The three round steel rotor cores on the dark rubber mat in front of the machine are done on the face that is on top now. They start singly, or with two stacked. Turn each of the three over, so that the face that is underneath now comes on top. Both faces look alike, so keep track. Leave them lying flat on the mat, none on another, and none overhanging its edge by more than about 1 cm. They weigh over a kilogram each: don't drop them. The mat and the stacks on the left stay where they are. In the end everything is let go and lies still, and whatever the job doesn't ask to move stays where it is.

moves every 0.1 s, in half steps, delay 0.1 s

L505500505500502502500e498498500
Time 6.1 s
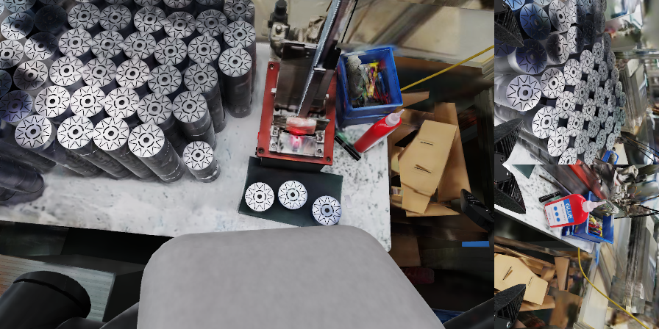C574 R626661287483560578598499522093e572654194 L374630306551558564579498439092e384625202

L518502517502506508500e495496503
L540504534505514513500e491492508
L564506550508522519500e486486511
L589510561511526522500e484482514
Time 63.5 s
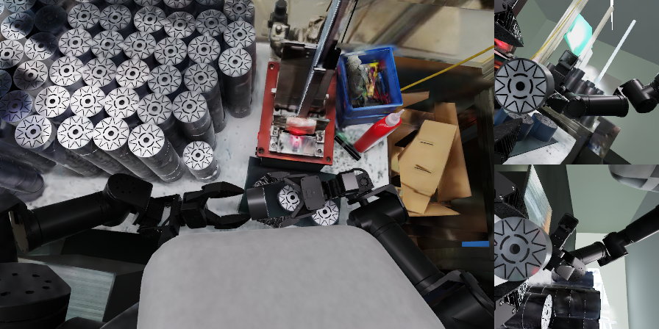C574 R502681276402499482482495598075e591645218 L505681277599486509517585450092e391631249

R497490505
R499490504
R499490504
R499490504
R499492504
R499492504
R499492504
R499492504
R499492504
R498494502
R498496502
R498496500
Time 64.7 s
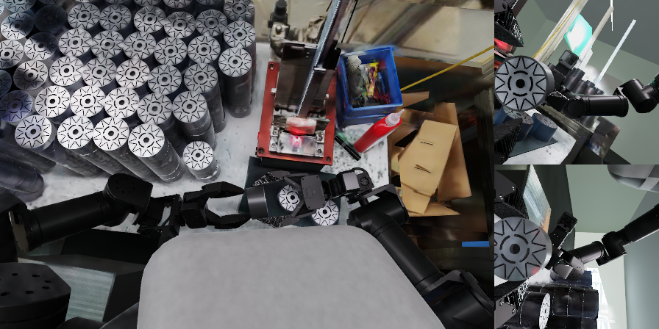C574 R502680276402498482483494598075e591645218 L505681277599486509517585450092e391631249

hold
hold
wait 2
L507500505
L515500511
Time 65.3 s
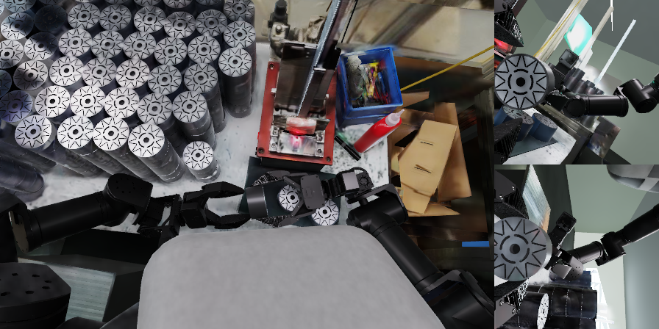C574 R502680276402498482483494598075e591645218 L506681277599486509517585450092e392632249

L521500510
L520500506
L519500504
L519498504
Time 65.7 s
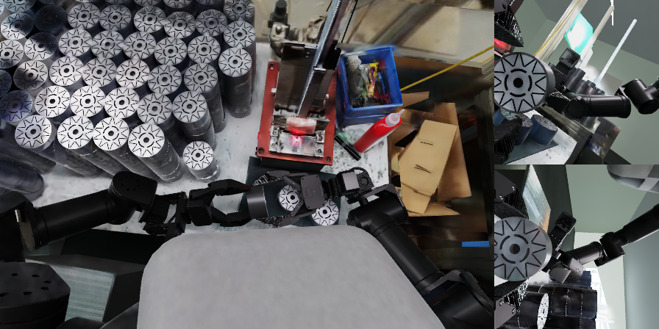C574 R502680276402498482483494598075e591645218 L509681279599486509517585450092e394633250

L515498501500500498465
L508498500500500498465
L502500500500500500470
L500500502500500500482
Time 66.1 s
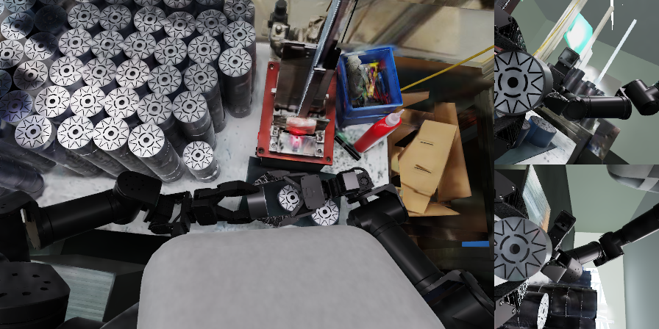C574 R502680276402498482483494598075e591645218 L512680279598485509517585450076e395634250

L498500502500500500482
L498500500500500500482
R500506498500500500518 L500496502
R501510496500500500518 L501492504
R501518494498500498515 L503484503
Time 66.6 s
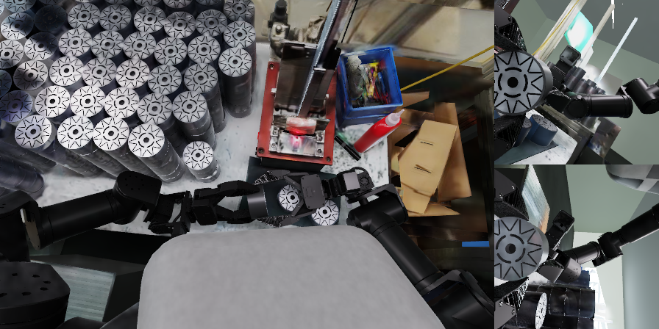C574 R502679277402496483483492598085e590646218 L511682279599488509515585450076e394633250

R504524491495498497507 L506472507
R513520493 L505474505501500494490
R523518495 L504478507
R528516498 L506478507
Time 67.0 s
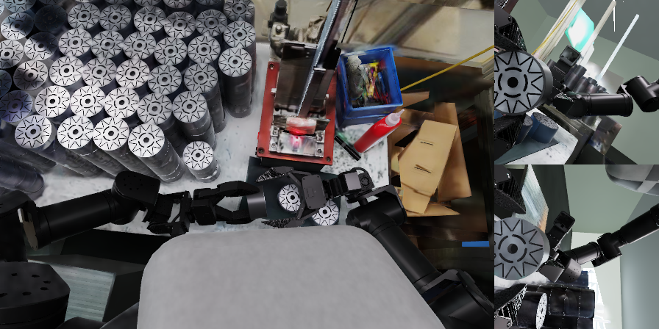C574 R503680276402496482483493598092e590646219 L511681279599488509515585450076e394633250

R530516498 L505478505
R528514498 L502490510497498507490
R526514497 L499500515492496520490
R523514495 L497502515491496524490
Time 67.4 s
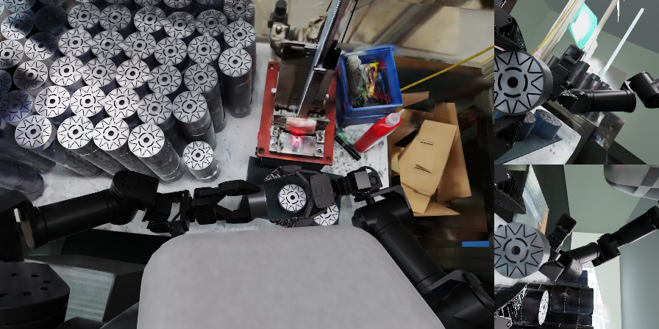C574 R508679277402496482483493598092e591645219 L511684280599498510507585448076e391630250

R521514493 L500500510493496524490
R521514493 L502496510492496522490
R523512493 L502496508492498520490
R517514494 L505486505496498511490
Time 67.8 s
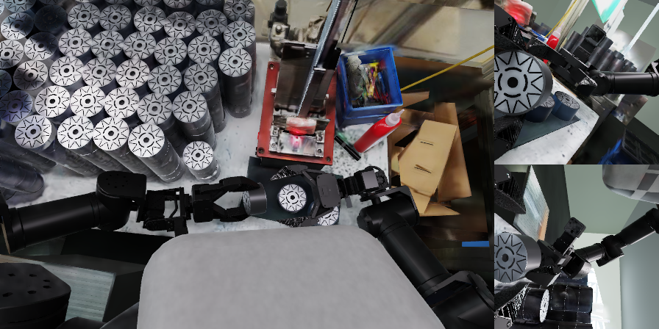C574 R512679277402496482483493598092e593644218 L509690282597521512490581442076e386624249

R513514493 L508482507497498513490
R512514491 L509484504494498520490
R514514491 L507482505492498522490
R512512491e513492501 L511478506492498522490
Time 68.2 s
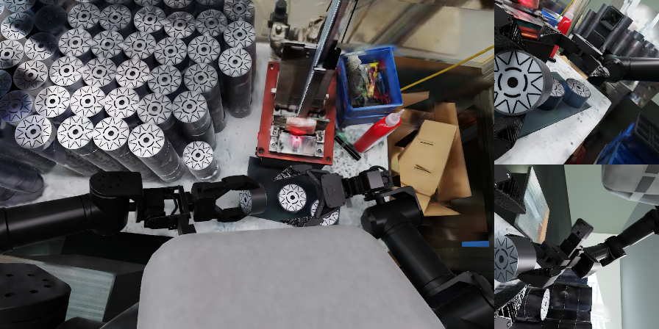C574 R514679277402496483483493598092e594644218 L508693282591539512477574437076e383620249

R510512492e513490501 L511478506495498524490
R510516490497498495500 L513478505495498524490
R508514490 L515478505494498522490
R510514490 L516478507496498521490
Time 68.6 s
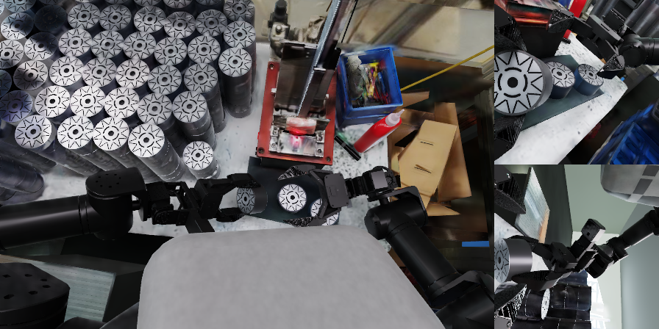C574 R516678277402496483483493598092e595642218 L507695283579560511463562431076e382618250

R510514490 L520480506496498521490
R510514492 L521480504494498522490
R510514492 L521480504495498524490
R510514492 L521482504497500523490
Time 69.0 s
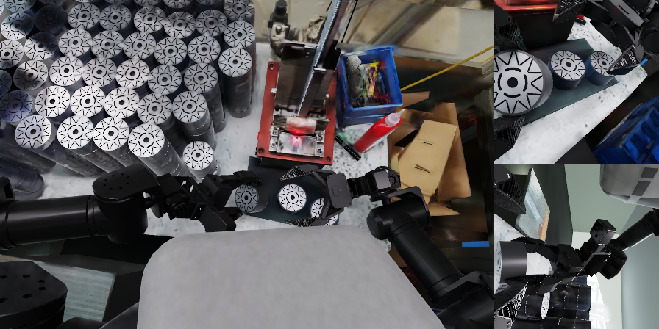C574 R517678277402496483483493598092e596642218 L505697283563577509452547426076e386622254

R510512492 L521482504496500521490
R510512492 L519484504496500521490
R508514490 L522482506500500510490
R508514490 L522484506500500510490
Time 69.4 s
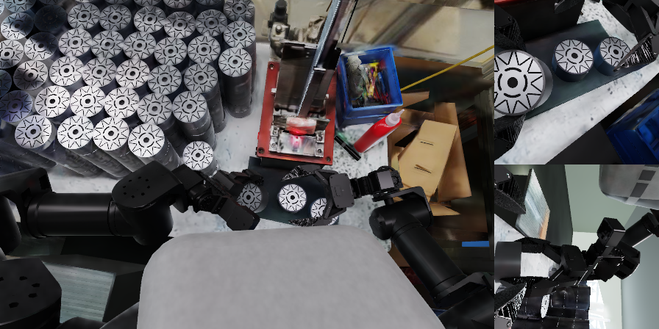C574 R518677277402496483483493598092e597641218 L506697283547588505446533423076e396628261

R508514490e511492504 L511492506496500519490
R508514490e511490504 L518490508499500513490
R508516488497498495500 L517492513499500515490
R508514490 L508498509496498521490
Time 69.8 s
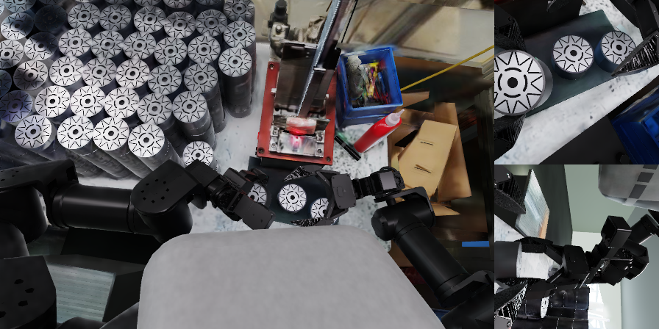C574 R519677276402497483483493598092e599640218 L506698282533594500443520420076e405630267

R509514492 L514494509499500515490
R509514492 L515492511499500515490
R509514492 L509496512498498521490
R509514492 L513494514501500514490
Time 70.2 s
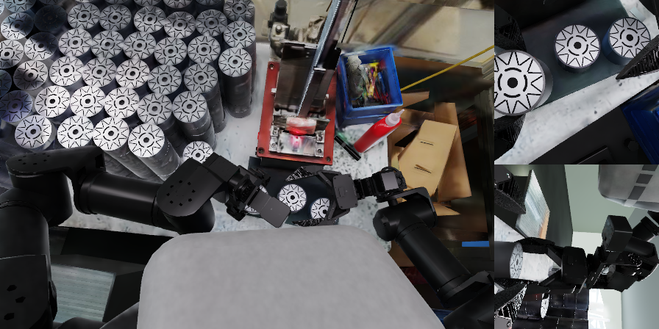C574 R520677276402497483483493598092e599640218 L506699282520598497442509419076e415630274

R508514490 L513496512499500515490
R508512490 L504500509497498523490
R509512492 L511496512499498516490
R507514492 L513494514
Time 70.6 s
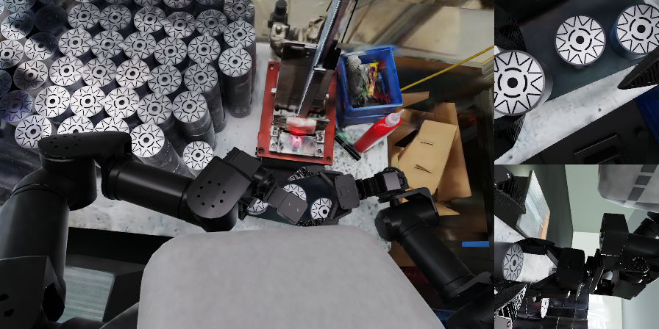C574 R521676276402497483483493598092e600640218 L506700282507600494442499419076e425628280

R504516491 L508494510
R504516491 L506494509
R505516493 L508492509
R505516493 L508492509
R505516493 L508492509
R505514493 L508492509
R503514493 L508492509
R503512493 L506494507
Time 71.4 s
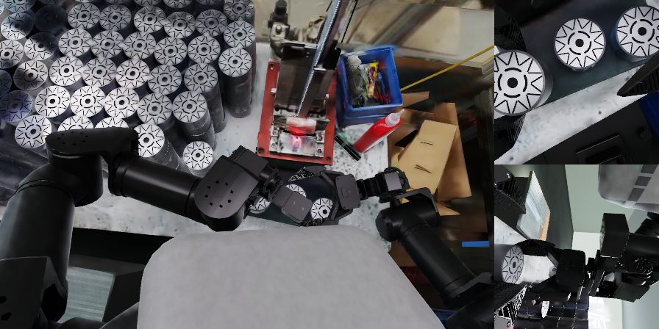C574 R521677276402497483483493598092e600640218 L506700283506600494442499418076e427628281

R503512493 L505496505
R501512494 L502498502
R501512494
R503512493
R503512493
R501510494
R501510494
R501510494
R503512493
R503512493
R501512494 L502504500
R501510494 L504510499
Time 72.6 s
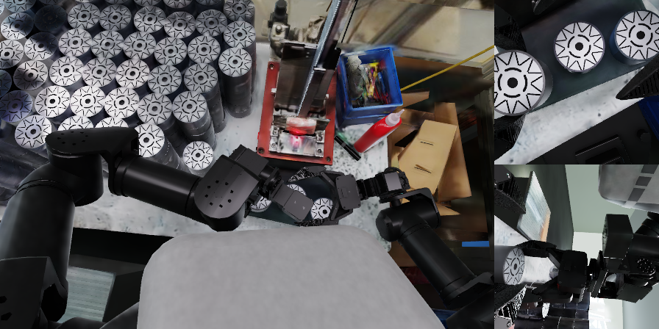C574 R521677276402497483483493598092e600640218 L507699284507600495442500418076e427628281

R501510494 L502520500
R501510494 L502526500
R503512493 L500530498
R503512493 L499530496
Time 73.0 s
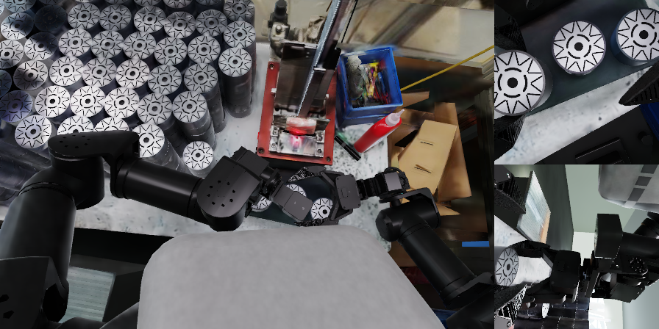C574 R521677276402497483483493598092e600640218 L508703284507600496442501418076e427630280

R501508496 L499530496
R501506496 L499530496
R501508496 L499524496
R501508496 L499518496
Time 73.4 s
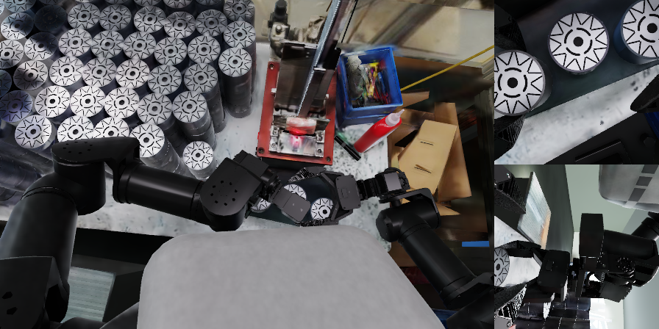C574 R522677275402497483483493598092e600640218 L507709284507600495442500418076e427632278

R501508496 L499514496
R501506496 L499512496
R499506496 L499508496498500500517
R499506496 L500506498498500500517
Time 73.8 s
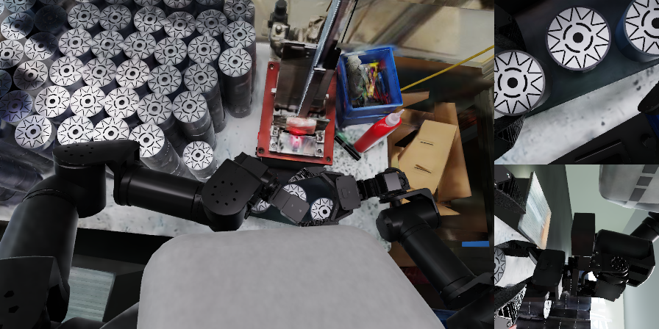C574 R522678275402498483483494598092e600640218 L507710284507600495442500418077e427633277

R499506496 L500504498498500500514
R499504496 L494508493498500502507
R499504496 L492498491
R499504496 L490488492
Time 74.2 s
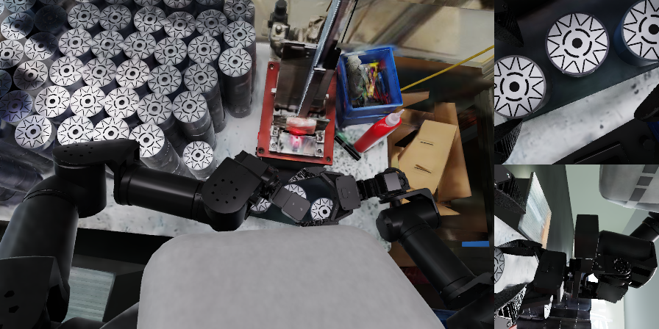C574 R522678275402498483483494598092e600640218 L508708285509600496442502418092e427632277

R501506496 L491484494e498498500
R501504496 L489484494e496498501
R502504498 L490484492
R500504498 L491484494
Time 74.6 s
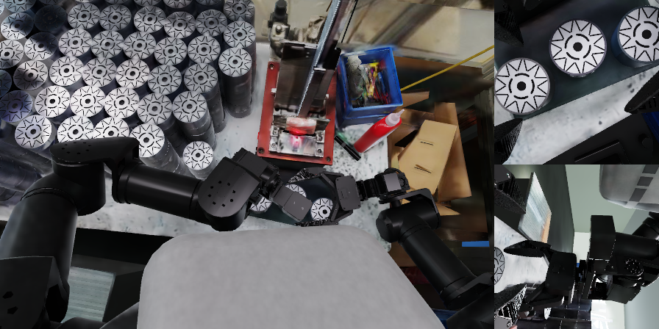C574 R522678275402498482483494598092e600640218 L508704284508600496442501418092e427631278

L489484496
L489484494
L489484494
L491482494
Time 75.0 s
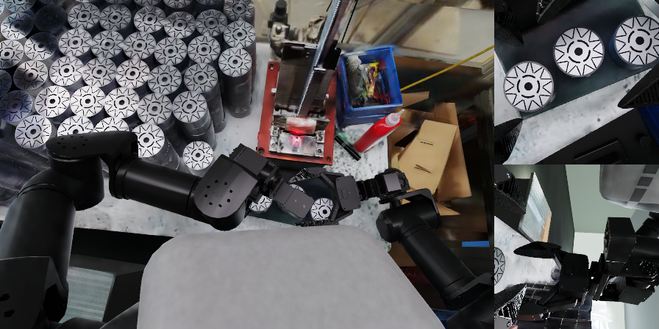C574 R522678275402498482483494598092e600640217 L508698285509600496442502418092e427629280

L491482494
L491482494
L491494494
L491504494
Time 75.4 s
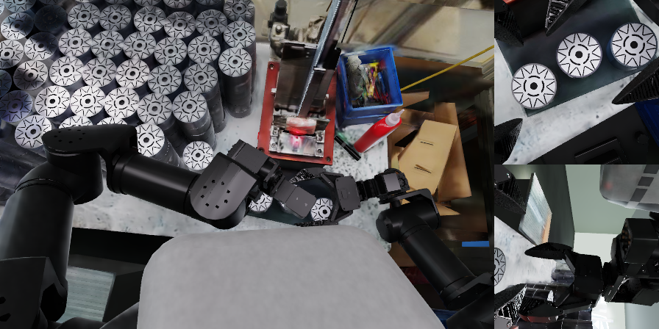C574 R522678275402498482483494598092e600640218 L508693285509600496442502419092e427626282

L490510492
L490510492
L490510492
L490510492
L490510492
L493508495
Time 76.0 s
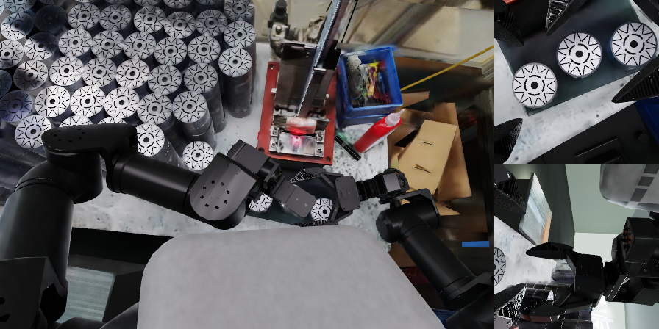C574 R522678275402498482483494598092e600640218 L507694285508600496442501419092e427626282

L495506497
L496504499
L497504497
L498504498
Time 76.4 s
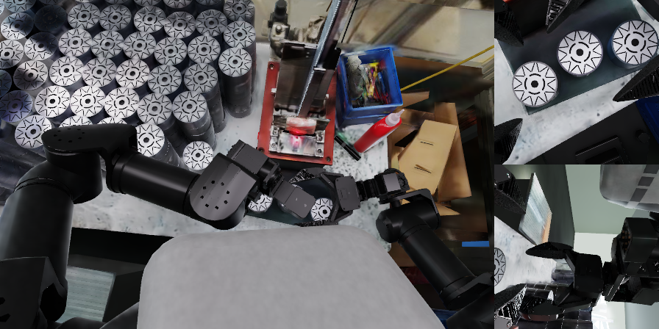C574 R522678275402498482483494598092e600640218 L507694284508600496442501418092e427626282

L498504498
L498504498
L498502498
hold
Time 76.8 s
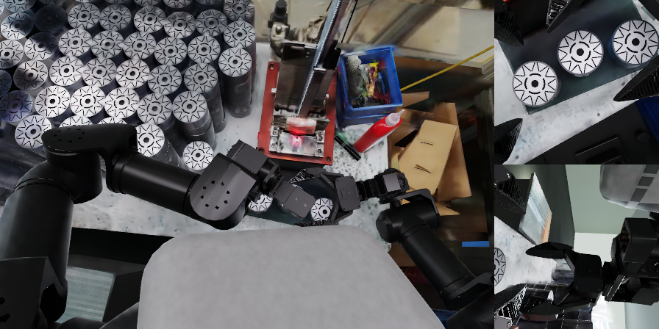C574 R522678275402498482483494598092e600640218 L507694284508600495442501418092e427626282

hold
hold
hold
hold
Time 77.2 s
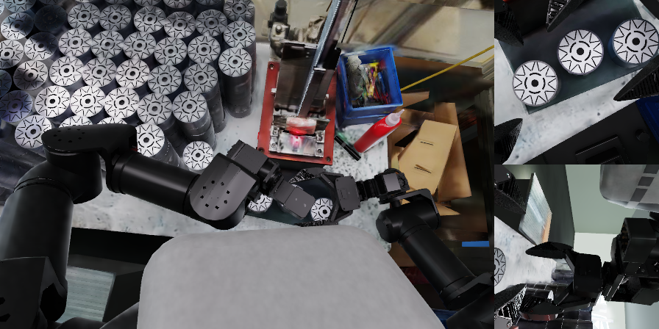C574 R522678275402498482483494598092e600640218 L507694284507600495442500418092e427626282

done
